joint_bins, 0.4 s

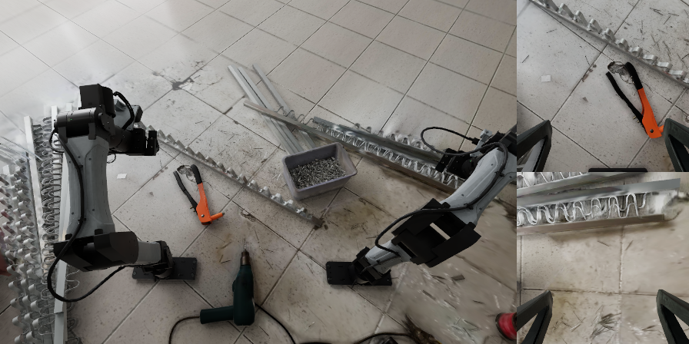R joints -50 88 94 -74 -7 -16, 234 -552 246, 33 -21 -92, -54 -84 0, 98. L joints 12 78 97 -84 5 10, 276 354 295, 43 1 -90, 2 -100 0, 98. Camera -154 0 911, 50 2 -87, 3 -100 0

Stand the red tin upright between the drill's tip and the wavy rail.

49 150 119 151 126 116 255 128 128 128 128 128 128 255
